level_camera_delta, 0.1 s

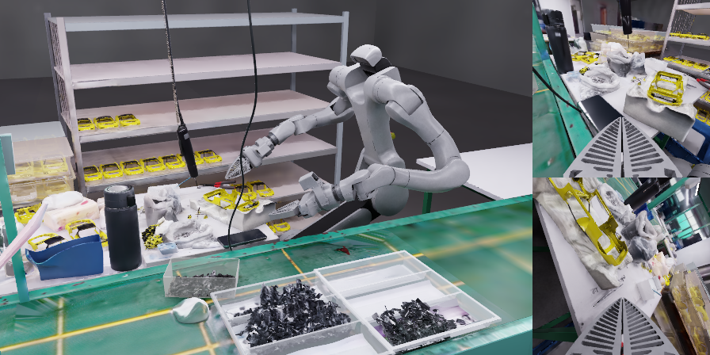R -161 739 2036, -73 49 -47, -61 -78 13, 0. L 24 733 1625, -86 45 26, 26 -7 96, 0. Camera 814, 0 34 94, 100 0 0

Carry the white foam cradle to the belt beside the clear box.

R475515494523485510500 L478511508494516499500
